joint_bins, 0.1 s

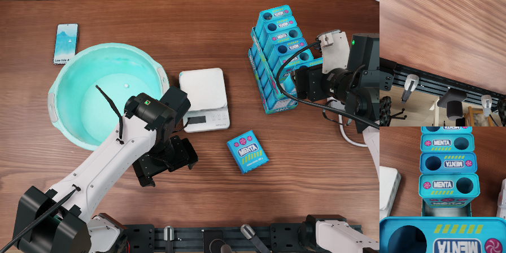R joints 0 75 71 -45 -11 -12, 357 -222 250, 63 18 -75, 27 -96 0, 79. L joints -34 87 65 -79 16 -56, 150 99 139, -31 -15 -94, 42 -91 0, 88. Camera 25 43 903, 30 1 -95, -1 -100 -2

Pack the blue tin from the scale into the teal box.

128 128 128 128 128 128 108 128 128 128 128 128 128 255
